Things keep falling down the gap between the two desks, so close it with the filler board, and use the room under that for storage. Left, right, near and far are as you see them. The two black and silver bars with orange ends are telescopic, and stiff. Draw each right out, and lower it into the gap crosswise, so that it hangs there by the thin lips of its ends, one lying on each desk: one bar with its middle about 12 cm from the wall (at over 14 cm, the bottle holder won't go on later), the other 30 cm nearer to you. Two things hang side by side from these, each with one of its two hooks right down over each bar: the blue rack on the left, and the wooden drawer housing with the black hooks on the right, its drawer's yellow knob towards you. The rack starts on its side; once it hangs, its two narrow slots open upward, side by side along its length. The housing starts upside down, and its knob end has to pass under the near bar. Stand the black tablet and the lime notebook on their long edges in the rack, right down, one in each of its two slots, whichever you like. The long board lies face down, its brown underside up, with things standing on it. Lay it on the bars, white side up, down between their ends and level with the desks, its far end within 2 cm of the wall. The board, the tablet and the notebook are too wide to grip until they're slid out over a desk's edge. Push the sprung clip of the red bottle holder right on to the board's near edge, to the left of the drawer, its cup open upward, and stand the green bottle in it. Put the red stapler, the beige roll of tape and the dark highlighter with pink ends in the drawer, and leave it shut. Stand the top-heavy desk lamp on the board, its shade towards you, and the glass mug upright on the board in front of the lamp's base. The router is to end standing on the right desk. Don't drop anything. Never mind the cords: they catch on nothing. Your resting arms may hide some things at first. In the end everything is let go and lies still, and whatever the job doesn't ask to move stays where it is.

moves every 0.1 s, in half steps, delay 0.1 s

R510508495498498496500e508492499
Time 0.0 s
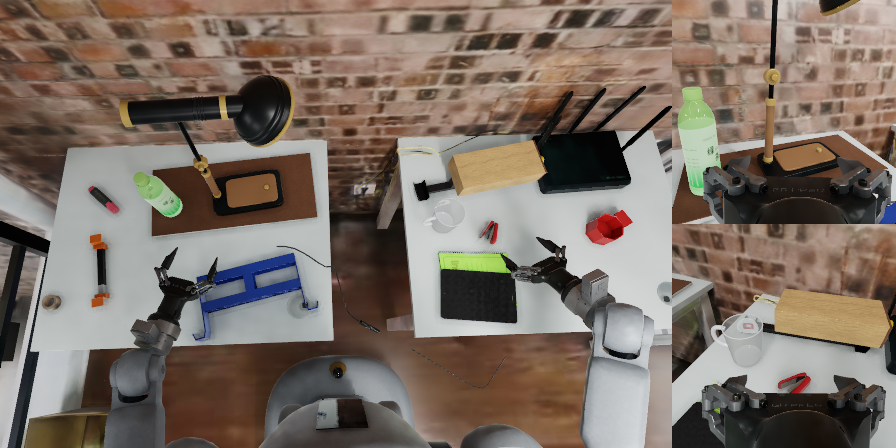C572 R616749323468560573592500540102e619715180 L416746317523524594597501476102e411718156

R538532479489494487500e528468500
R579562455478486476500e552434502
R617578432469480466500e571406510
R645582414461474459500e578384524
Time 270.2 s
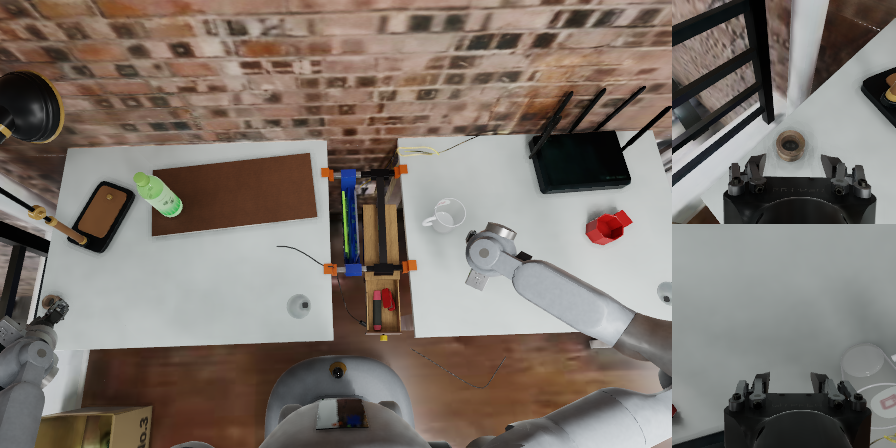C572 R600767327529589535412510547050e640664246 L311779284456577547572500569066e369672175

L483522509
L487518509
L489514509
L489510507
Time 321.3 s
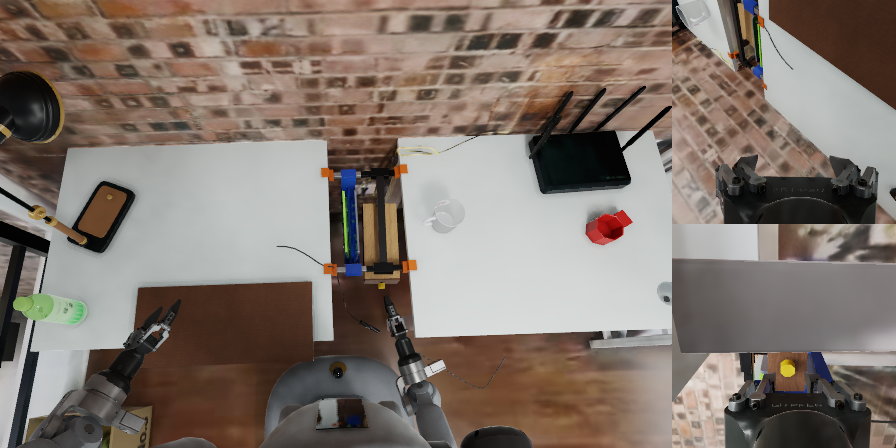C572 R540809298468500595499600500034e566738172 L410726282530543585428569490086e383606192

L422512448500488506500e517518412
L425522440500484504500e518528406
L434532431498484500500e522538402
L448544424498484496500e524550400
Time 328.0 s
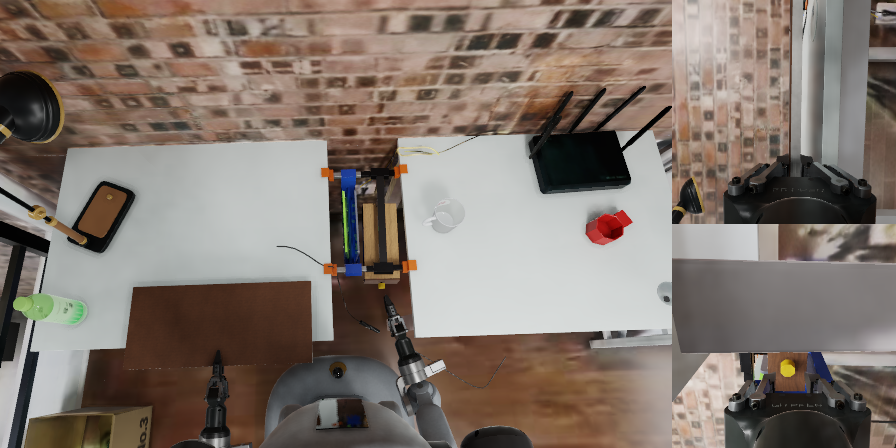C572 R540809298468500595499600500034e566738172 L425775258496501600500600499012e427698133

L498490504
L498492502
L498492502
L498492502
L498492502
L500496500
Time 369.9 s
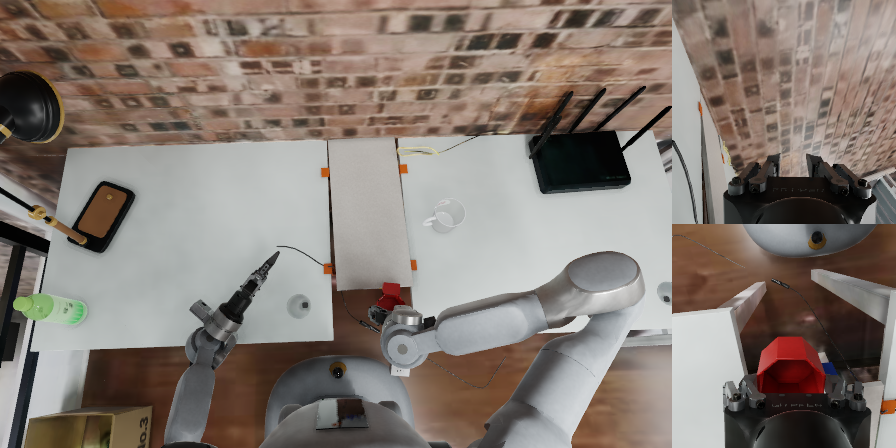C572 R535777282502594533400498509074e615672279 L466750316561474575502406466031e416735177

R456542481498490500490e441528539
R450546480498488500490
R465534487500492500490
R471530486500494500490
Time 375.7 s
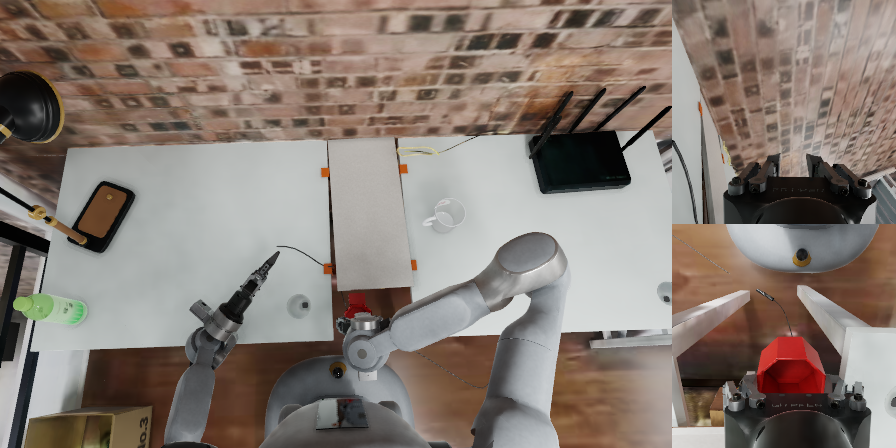C572 R516788278498596528400499497074e594682290 L466750316561474575502406466031e416735177

R498500530
R498500526
R498500520e495482506
R496500520e491480509
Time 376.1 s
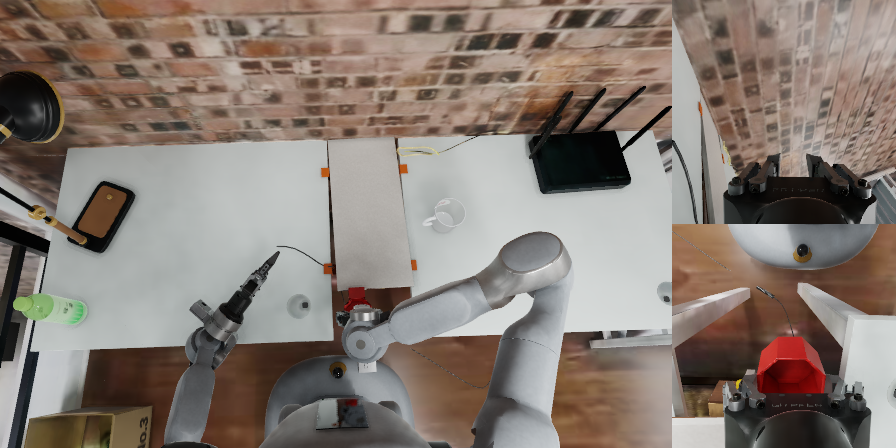C572 R515788282498596528400499497074e594680290 L466750316561474575502406466031e416735177

R496500520
R498500522
R498500526
R496500530502504500490
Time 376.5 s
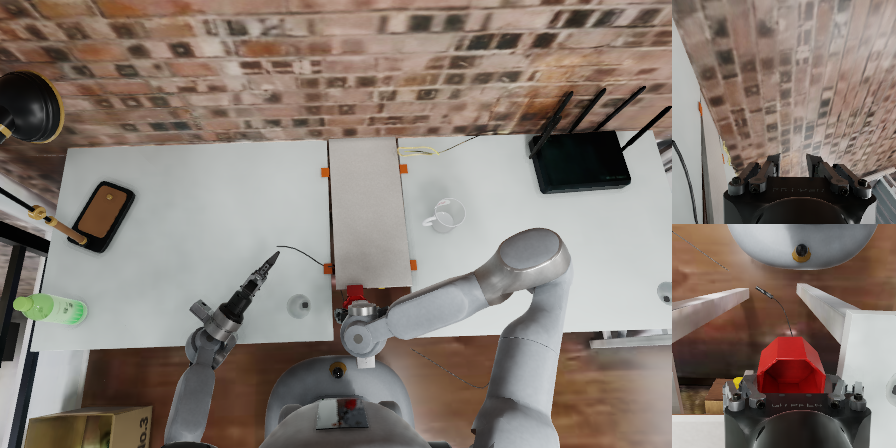C572 R515789284498596527400499496074e593678291 L466750316561474575502406466031e416735177

R498498524
R495498518e491484507
R493498519e489482509
R495498518
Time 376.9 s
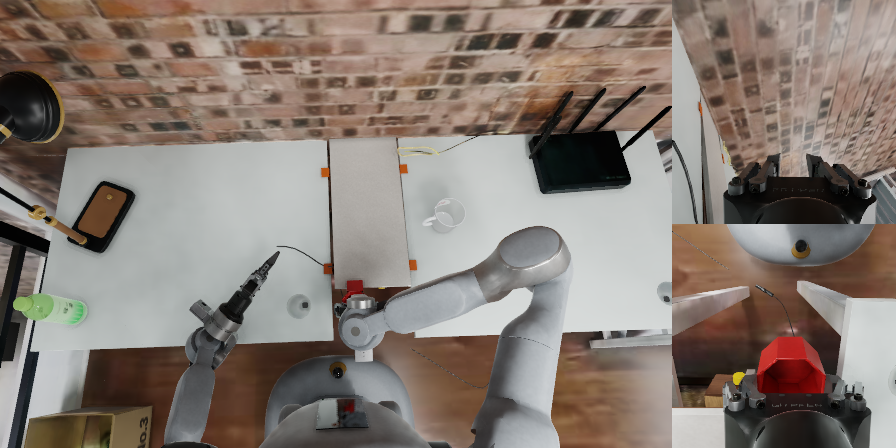C572 R514789287499596527400499498074e592677292 L466750316561474575502406466031e416735177

R499500510
R499500508
R499498508
R499498508
R499498508
R498498506
R498498506
R498498506
R498498506
R498498506
R498498506
R498498506
R498498506
R498500502
R498500498
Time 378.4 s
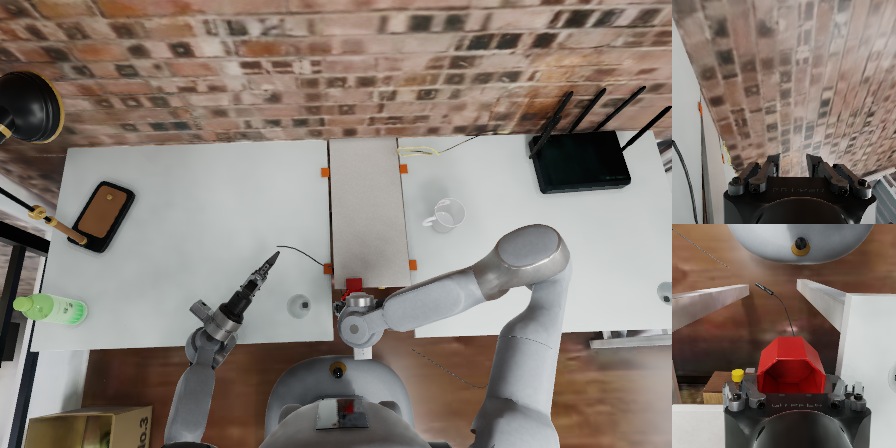C572 R514789288499596527400500498074e592676292 L466750316561474575502406466031e416735177

R498504498504502502490
R498508500
R500510500504500500490
R500510500
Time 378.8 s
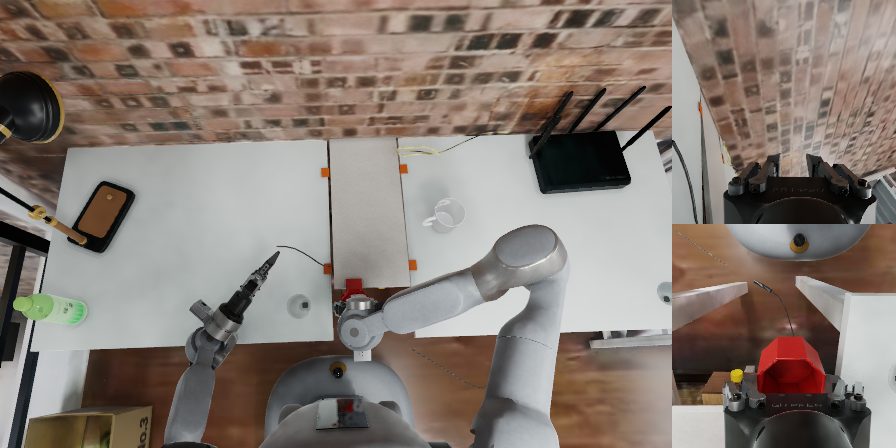C572 R514790288499596529400499499074e591677293 L466750316561474575502406466031e416735177

R500510500
R500512500502500500490
R500512500504500500490
R500512500
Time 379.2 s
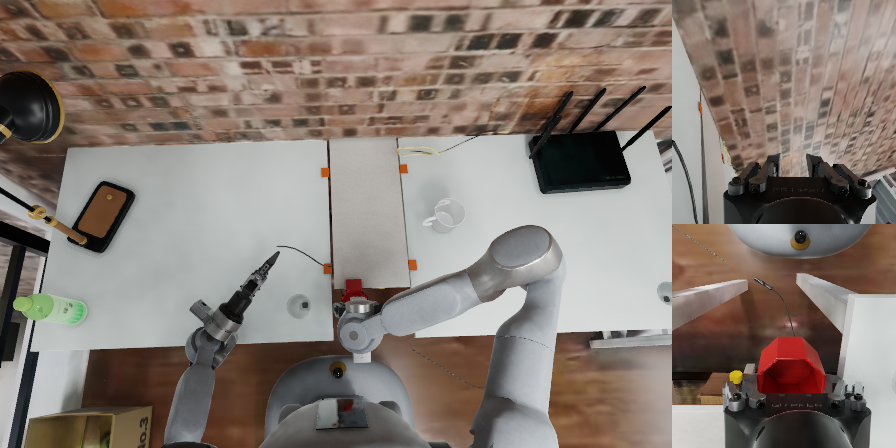C572 R514792288499595531400499498074e590678293 L466750316561474575502406466031e416735177

R500510500504500500490
R500510500
R500506500
hold
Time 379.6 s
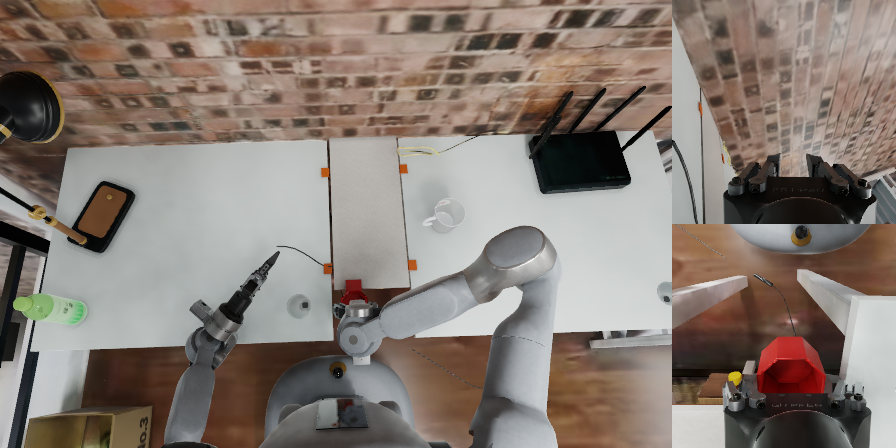C572 R514794288499594533400499498074e589679293 L466750316561474575502406466031e416735177

hold
hold
R500502500500500502514
R500502500500500502514
R500500498500500500512
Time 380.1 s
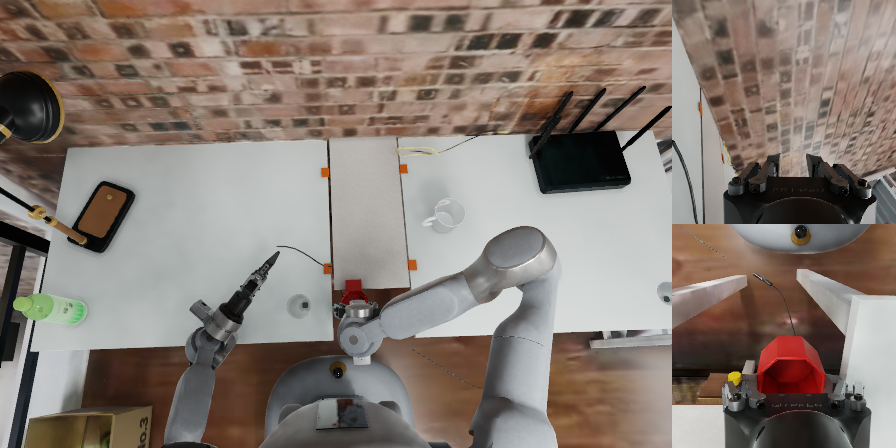C572 R513794289498594534400499498079e589680293 L466750316561474575502406466031e416735177

R503502490
R501502492
R502500494
R502500494
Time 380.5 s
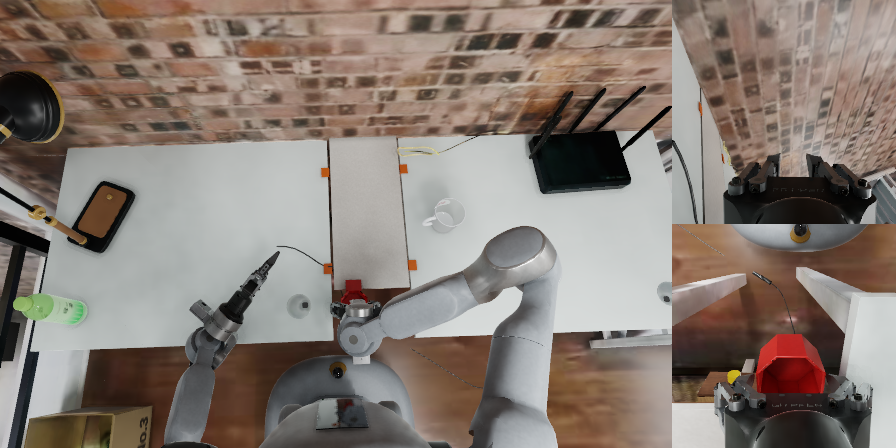C572 R513794289498594534400499498086e589679293 L466750316561474575502406466031e416735177

R503468486
R502436476
R496416474
R496416472
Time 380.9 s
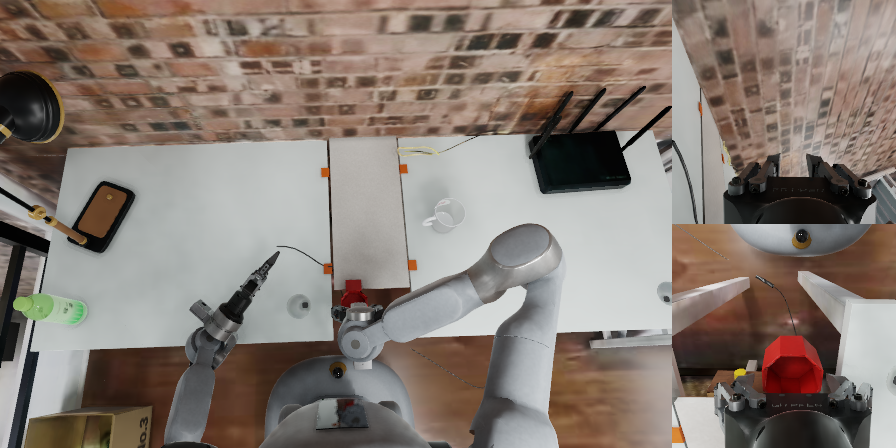C572 R514784284499594533400500499086e590675293 L466750316561474575502406466031e416735177

R497448484
R496482496
hold
hold
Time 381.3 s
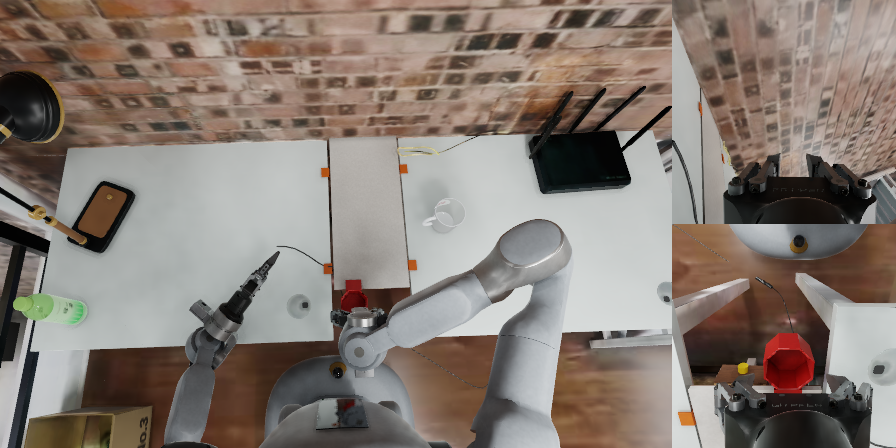C572 R514778282498594533400499498086e593669293 L466750316561474575502406466031e416735177

hold
R525498534504506498500e516482497
R594490615511520489500e557436481
R679466702519540484500e601388454
R739430745525556488500e626364421
R657444656517536493500e578416443
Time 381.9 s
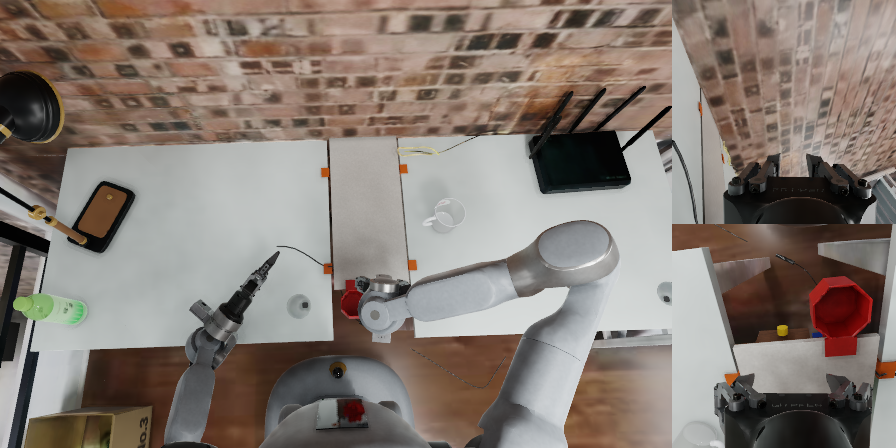C572 R537774308511591539402505517086e603658287 L466750316561474575502406466031e416735177

R653432628516536499500e569432434
R668424619515540507500e577432415
R651424610519538507500e566446420
R564466541508516503500e525480466
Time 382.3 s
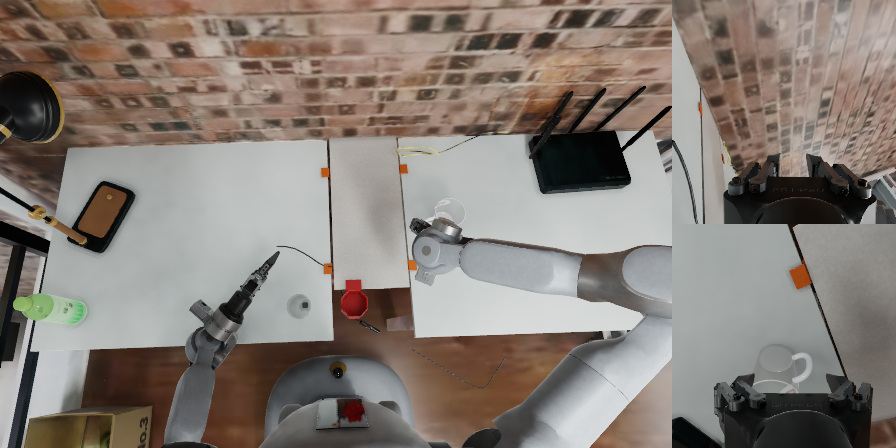C572 R570760336522587545410501543086e619642273 L466750316561474575502406466031e416735177

R515494507
hold
hold
hold
R500498502500502500515
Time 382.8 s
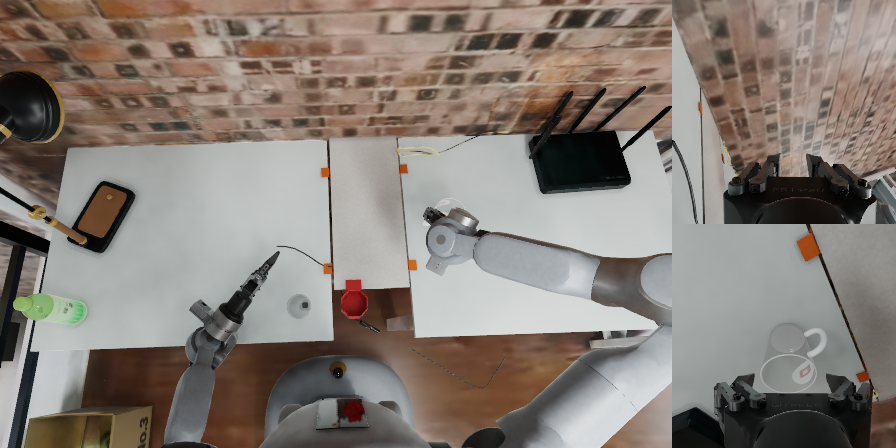C572 R575757339523586545412499547086e622640270 L466750316561474575502406466031e416735177

R502496502500504500515
R509520515500502500511
R512540527
R514546525
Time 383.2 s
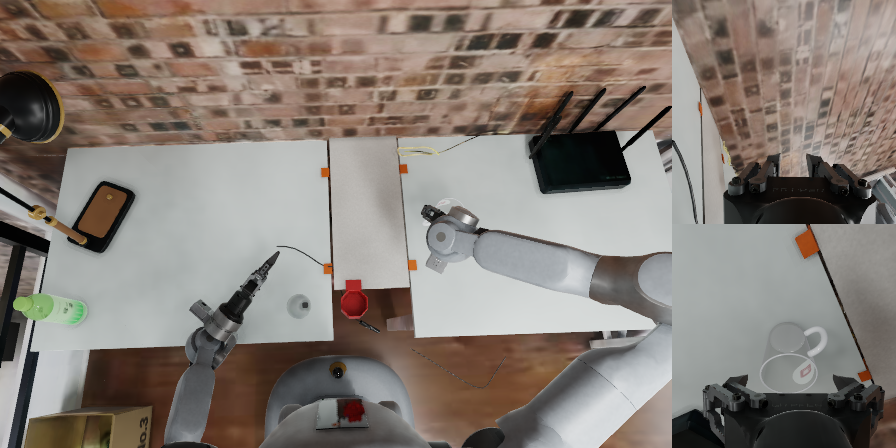C572 R576759341523586545413498548101e622641270 L466750316561474575502406466031e416735177

R512538519
R509528513
R507522509
R505520510
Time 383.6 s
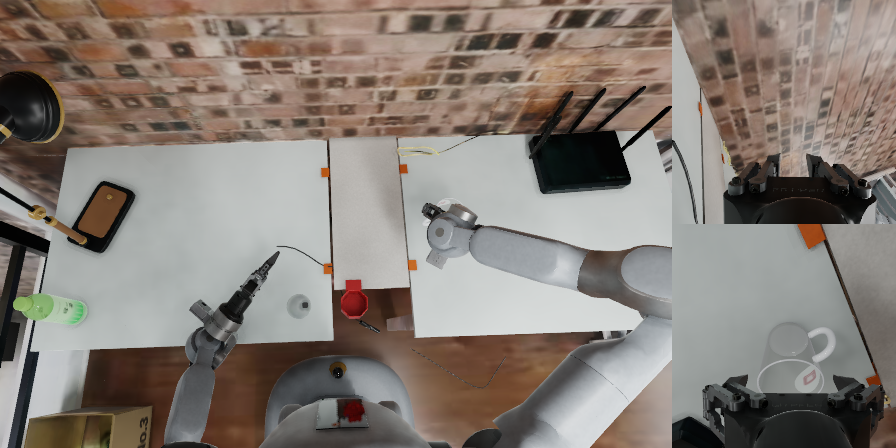C572 R578766344524586545413499549101e620645273 L466750316561474575502406466031e416735177

R505518510
R505516508
R505514508
R503514508
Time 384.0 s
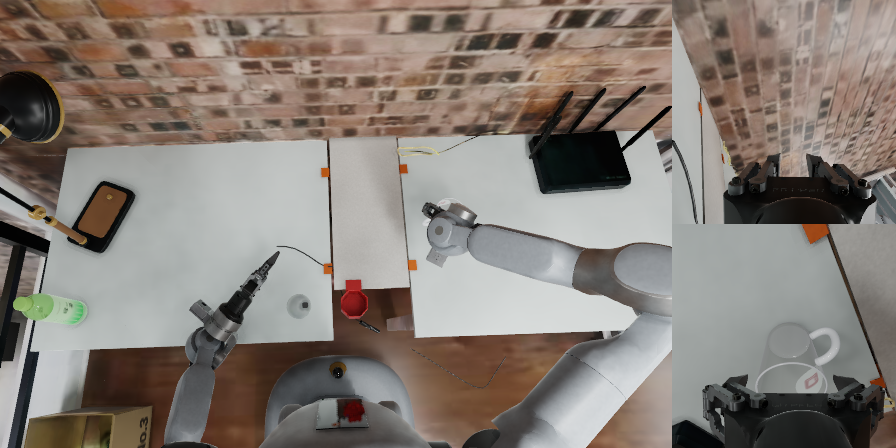C572 R579769346524586545413499549101e619646275 L466750316561474575502406466031e416735177

R503514508
R502510506
R502506502500500498460
R500502502500500500460
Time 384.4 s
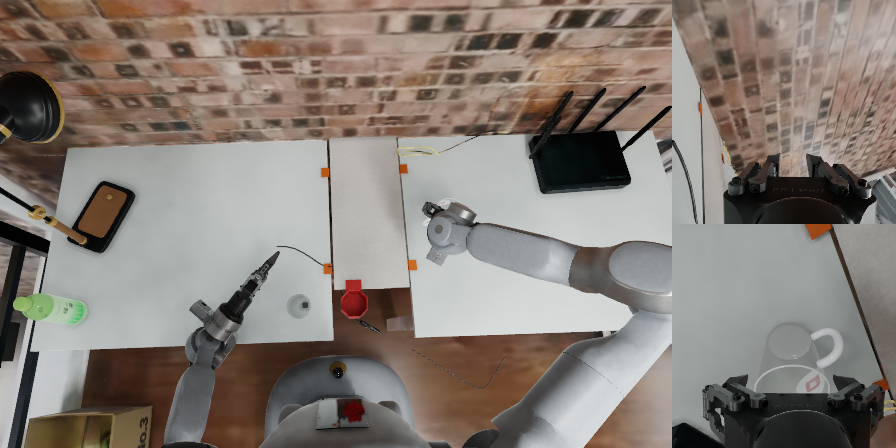C572 R579772347524586545413499549091e619647275 L466750316561474575502406466031e416735177

R500502500500500500460
R500502500500500500460
R500502500500500500460
R500500500500500500460
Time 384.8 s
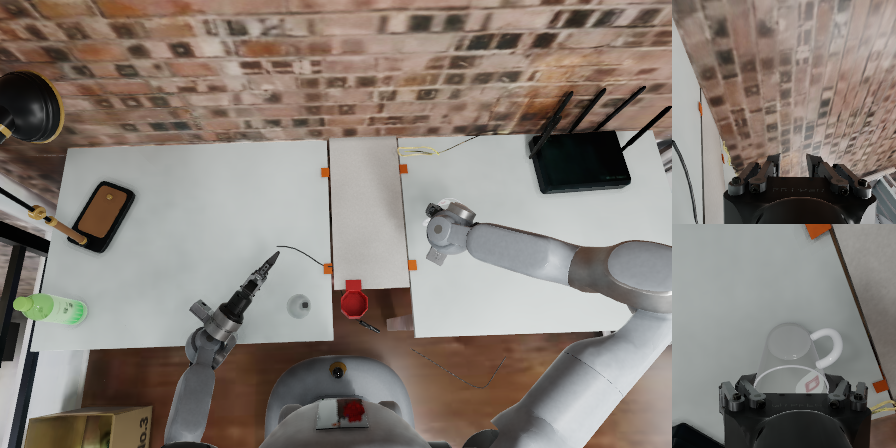C572 R579772347524586545413499549079e618647275 L466750316561474575502406466031e416735177

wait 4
R500490500
R500478500
R500440502
R498410504
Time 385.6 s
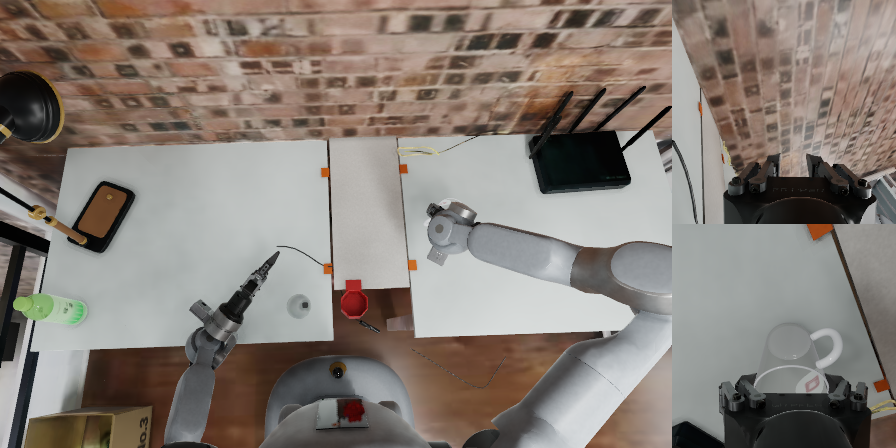C572 R580769346524587544413500549079e619646274 L466750316561474575502406466031e416735177

R495432508
R493472507
R496496498
hold
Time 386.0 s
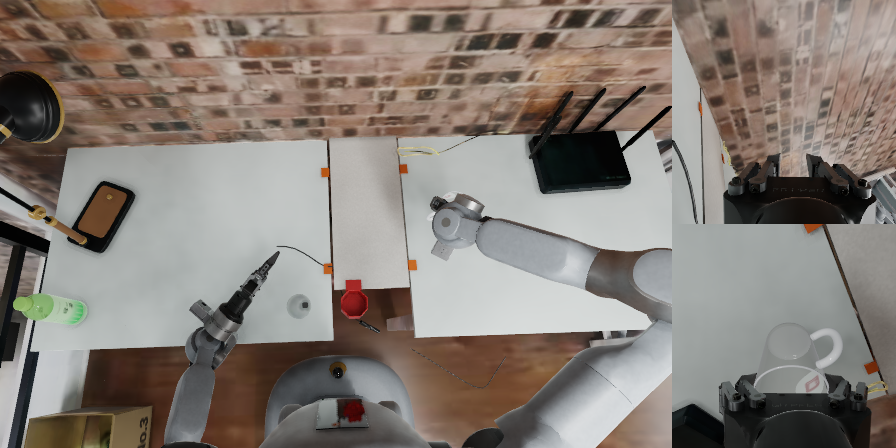C572 R579760347524586545413499549079e621641271 L466750316561474575502406466031e416735177

hold
hold
R498496502
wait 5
R469504494500494498490e487504515
R390514479500478494490e454516548
R295528447498458494490e416536583
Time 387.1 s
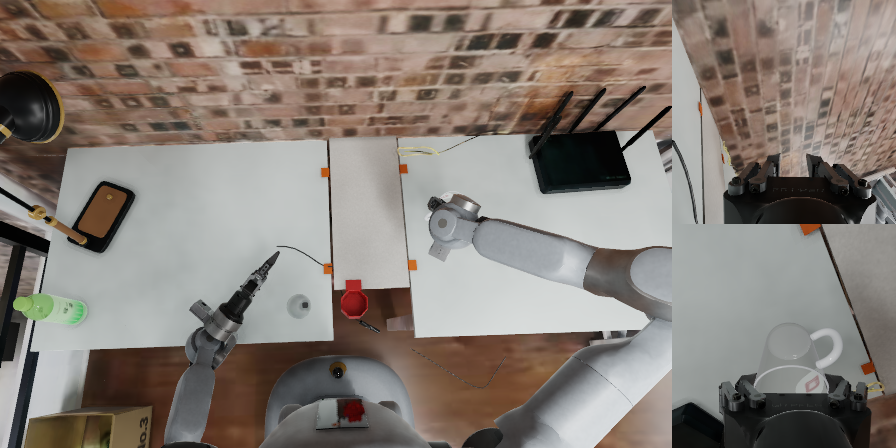C572 R571760346524585546410501544079e616644276 L466751316561474575502406466031e416735177

R240536409496448500490e393552593
R254532388495454506490e394558579
R332522407495468506490e426546550
R430510456498486504490e467522519
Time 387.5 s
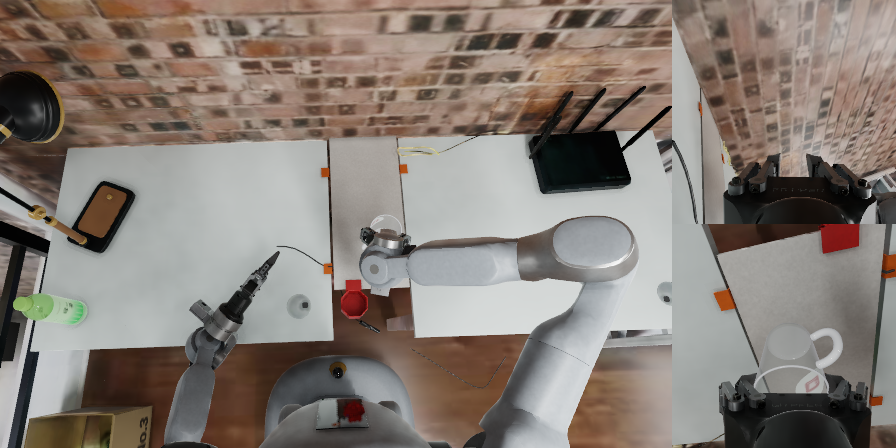C572 R530764330509586549402501518079e601650289 L466751316561474575502406466031e416735177

R489504491
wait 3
R502500502
R502498504
R502510502
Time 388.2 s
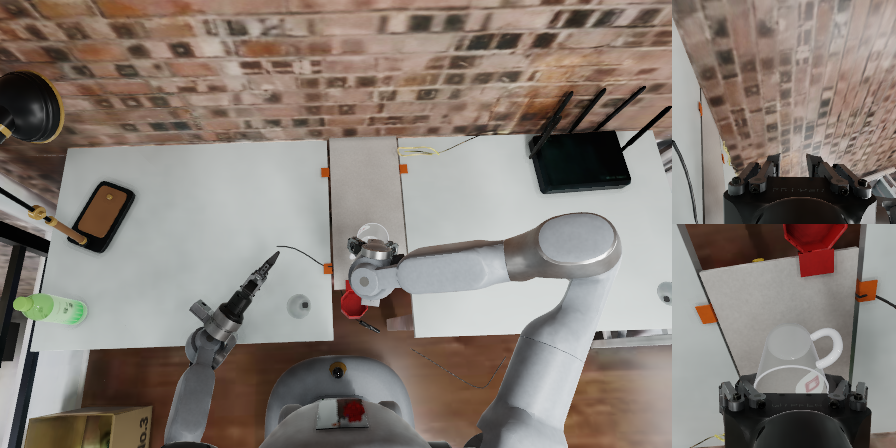C572 R525765327507587549401499514079e597653291 L466751316561474575502406466031e416735177

R502520502
R502526500
R500520500
R500516500
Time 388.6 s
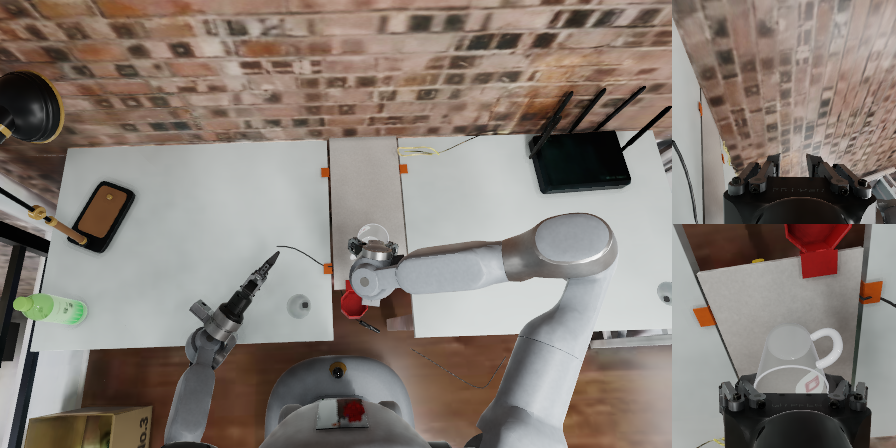C572 R525768327506587550401499514079e597654291 L466751316561474575502406466031e416735177

R498514500
R498514498
R498514500
R500514500
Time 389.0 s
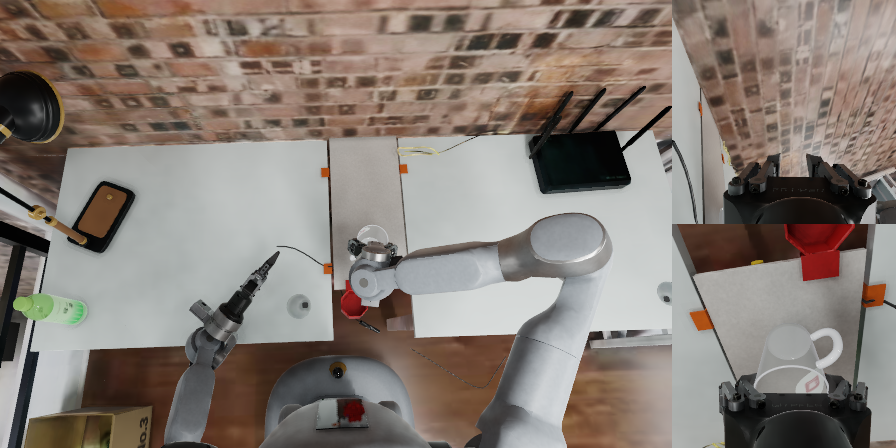C572 R525771327506587550401499514079e596656292 L466751316561474575502406466031e416735177

R500508500
R500504500
R500504498
R500504498
R500504498
R500504498
R500504498
R500504498
R500504498
R500504498
R500504498
R500504498
R500504498
R500504498500500498523
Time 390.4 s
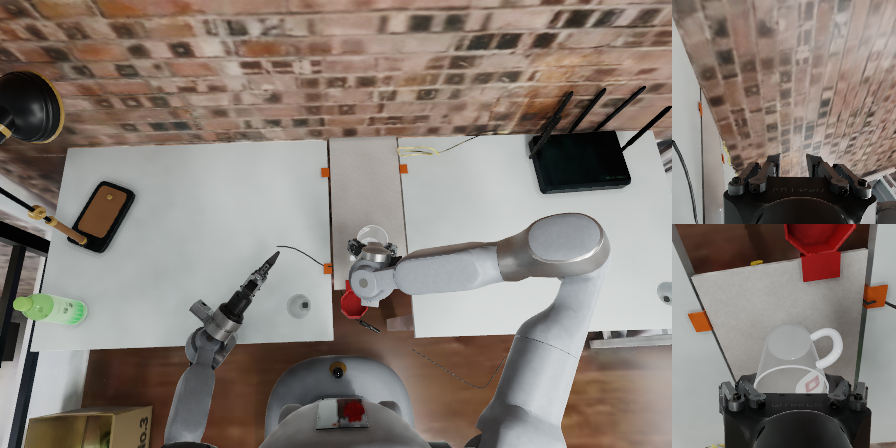C572 R525772327506587550401499514079e596657292 L466751316561474575502406466031e416735177

R500504498500500498523
R500504498500500498520
R502500500500502500506
hold
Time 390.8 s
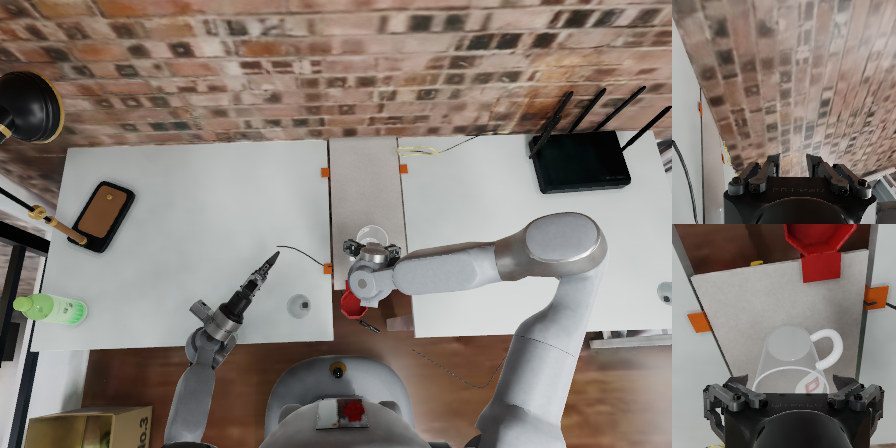C572 R525772327507586550401500514101e595657292 L466751316561474575502406466031e416735177

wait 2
R497470482
R493440464
R489422461
R489422459
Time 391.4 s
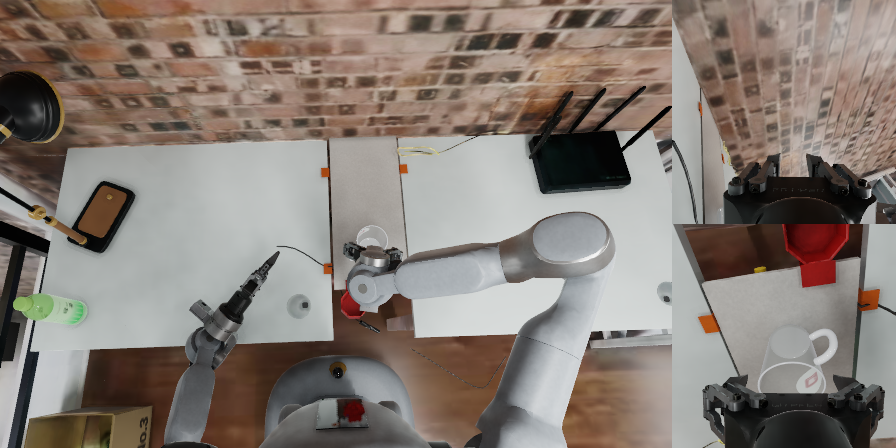C572 R525765323508587549401500515101e596653291 L466751316561474575502406466031e416735177

R492452477
R493482493
hold
hold
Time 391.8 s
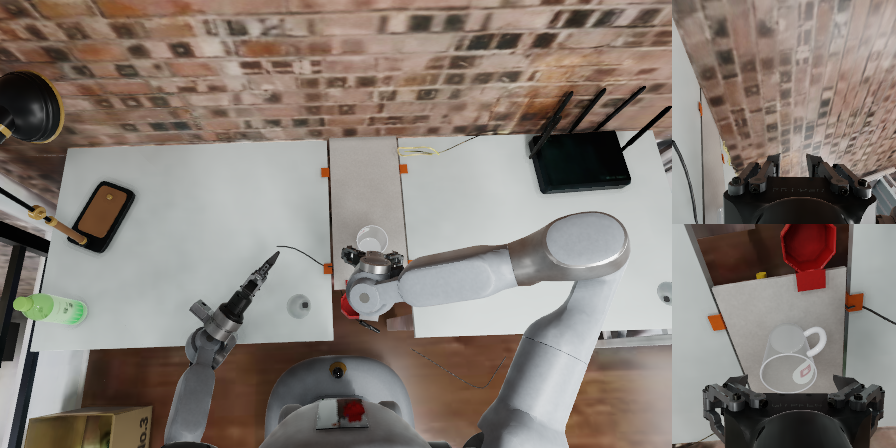C572 R524757319507586550401500515101e598649290 L466751316561474575502406466031e416735177

hold
R499494510500502502500e506502498
R493484535505510510500e515512493
R490470569510520519500e531528487
R496454603512532527500e546542478
R519438633515542533500e556550469
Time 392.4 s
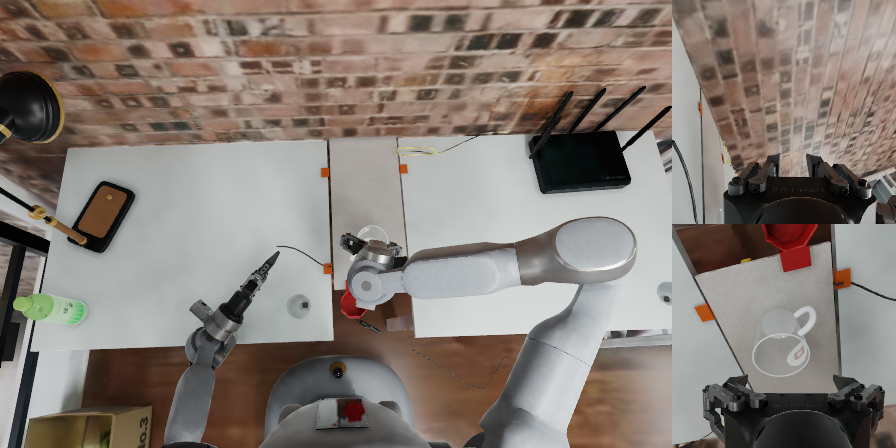C572 R522753328504585553403490524101e602652288 L466751316561474575502406466031e416735177

R555428652517550535500e563554461
R599420660519558535500e568556450
R645420659519564535500e568556444
R690422643519566533500e567552436
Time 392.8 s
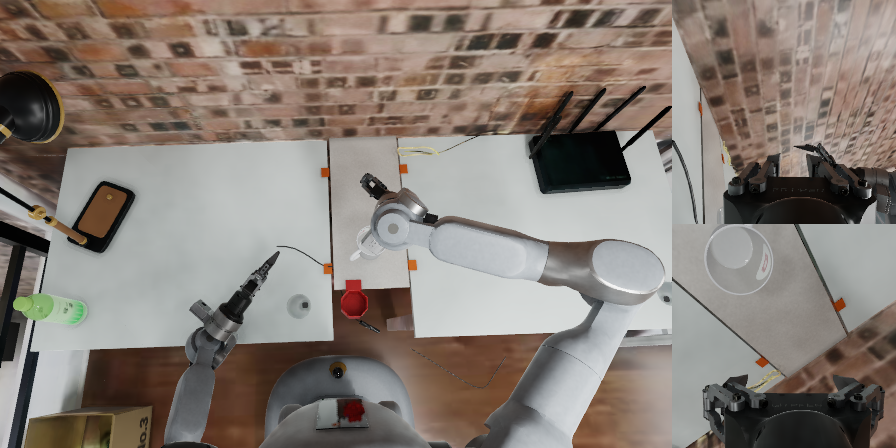C572 R535737358505579561424464553101e615663280 L466751316561474575502406466031e416735177

R722430618518566527500e563544433
R736438589516564523500e553536435
R729448558514558519500e545528440
R705460531511548513500e538520447
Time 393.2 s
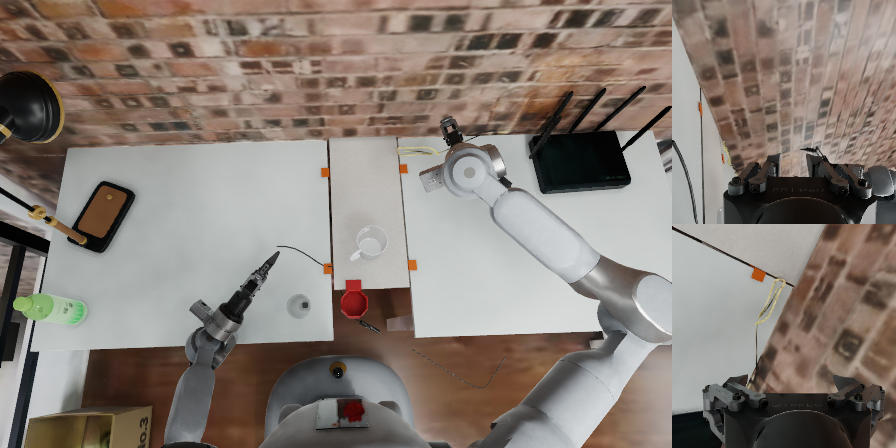C572 R579723381520573565462445574101e626671267 L466751316561474575502406466031e416735177

R660472513509536509500e527514460
R597484504504522506500e516508475
R540494503502508502500e505504490
R508500501
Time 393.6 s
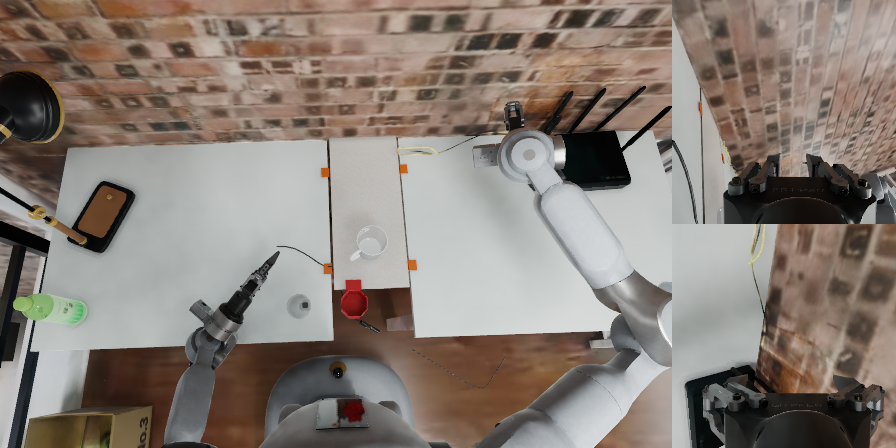C572 R606717385530572563482439577101e631674260 L466751316561474575502406466031e416735177

hold
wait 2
L502500502e500500502
L506498502502502504500e500502504
L514494503505504510500e500502506
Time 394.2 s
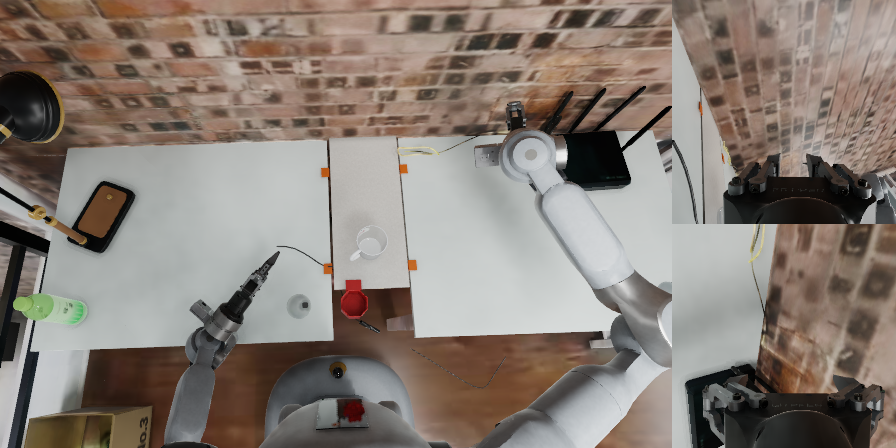C572 R607717385530571563482439577101e631674260 L466751316561474575503406465031e416735177

L518490503507506513500e501504508
L524488504509508517500e501506510
L527488506512508523500e503506512
L529486508512508527500e503506514
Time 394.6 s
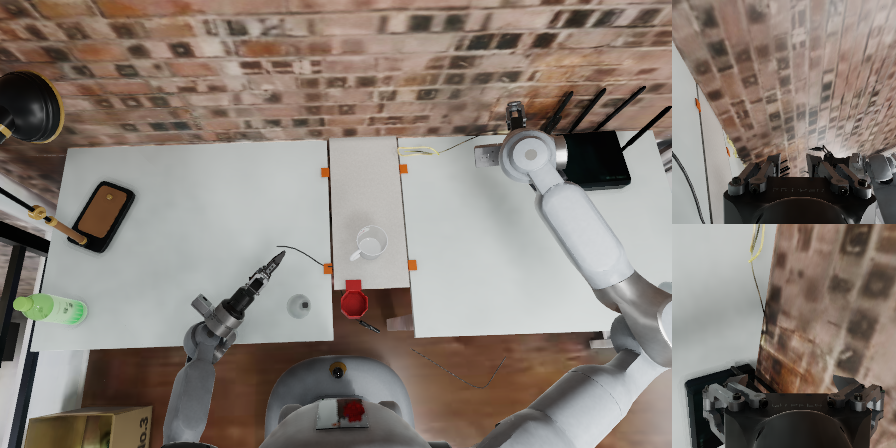C572 R607717385530571563482439577101e631674260 L471750316569479570514410459031e416736179

L529488510514508529500e503508516
L529490512517508533500e505508518
L525492516517506537500e506510520
L518494519517506541500e506510520
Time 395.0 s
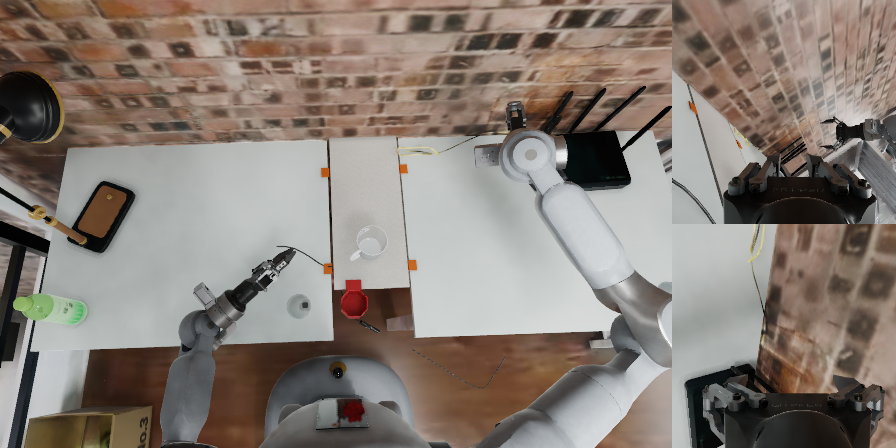C572 R607717385530571563482439577101e631674260 L477751318576491564533421449031e417737183

L510496523520504543500e506510524
L500498530520502547500e504510524
L491500535520500549500e506510526
L479496542522498550500e506510528
